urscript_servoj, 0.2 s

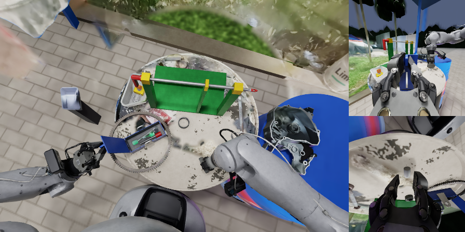R joints -17 -45 6 -112 169 -26 -81, 309 -116 32, -10 13 -99, -65 74 16, 35. L joints 70 -15 -6 -105 45 9 88, 250 233 182, 61 -62 49, -71 -70 0, 6. Camera 233 -4 805, 27 8 -96, 28 -96 0
servoj([-0.2987, -0.7826, 0.1047, -1.9506, 2.9506, -0.4502, -1.4176]) # right
rq_move(180) # right
servoj([1.2207, -0.2573, -0.1060, -1.8316, 0.7827, 0.1552, 1.5326]) # left
rq_move(242) # left

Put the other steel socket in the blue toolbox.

servoj([-0.3318, -0.7895, 0.1161, -1.9404, 2.9334, -0.4423, -1.4122]) # right
rq_move(178) # right
rq_move(255) # left
